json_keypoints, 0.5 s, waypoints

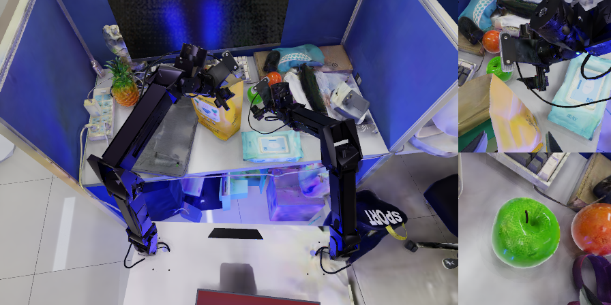R 566 -85 86, 76 28 -59, 54 -77 33, 84. L 407 51 320, 47 -59 -65, -85 -50 -15, 39. Camera -167 28 949, 49 2 -87, 3 -100 -1
{"right": {"points": [475.6, -118.5, 157.3, 538.2, -44.7, 69.3, 594.7, -125.6, 103.6]}, "left": {"points": [350.4, 121.8, 397.9, 382.1, 35.8, 315.1, 431.8, 65.3, 324.1]}}

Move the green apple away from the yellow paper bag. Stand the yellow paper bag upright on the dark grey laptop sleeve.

{"right": {"points": [475.3, -118.7, 157.0, 537.5, -45.0, 68.4, 594.3, -126.0, 102.8]}, "left": {"points": [377.5, 141.0, 394.4, 407.7, 58.0, 308.3, 452.1, 94.3, 307.9]}}
